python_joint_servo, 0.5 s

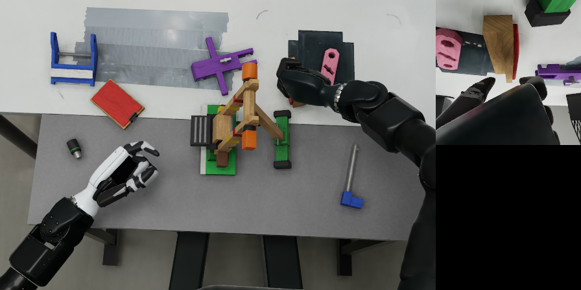R joints -79 -33 112 36 -80 9 -32, 594 -118 52, 68 17 -71, -24 97 0, 33, tips -11 68 197, -5 117 195, -15 81 136, -37 91 130, -58 103 126. L joints -10 45 -32 -8 -59 -12 -10, 359 147 171, 11 -74 67, 94 -14 -31, 26, tips 18 59 193, 27 138 187, 33 95 136, 54 101 128, 77 112 122. Camera 129 26 1140, 26 1 -96, 3 -100 0
right.servo_j([-1.372, -0.582, 1.947, 0.627, -1.401, 0.165, -0.551])
right.gripper.move(0.033)
right.move_thumb(-0.011, 0.068, 0.197)
right.move_index(-0.005, 0.117, 0.195)
right.move_middle(-0.015, 0.081, 0.136)
right.move_ring(-0.037, 0.091, 0.130)
right.move_little(-0.058, 0.103, 0.126)
left.servo_j([-0.167, 0.778, -0.558, -0.139, -1.031, -0.214, -0.182])
left.gripper.move(0.026)
left.move_thumb(0.018, 0.059, 0.193)
left.move_index(0.027, 0.138, 0.187)
left.move_middle(0.033, 0.095, 0.136)
left.move_ring(0.054, 0.101, 0.128)
left.move_little(0.077, 0.112, 0.122)

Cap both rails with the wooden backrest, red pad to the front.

right.servo_j([-1.347, -0.580, 1.884, 0.627, -1.463, 0.130, -0.540])
right.gripper.move(0.040)
left.servo_j([-0.051, 0.893, -0.391, -0.301, -0.370, -0.129, 0.081])
left.gripper.move(0.033)
left.move_thumb(0.018, 0.060, 0.193)
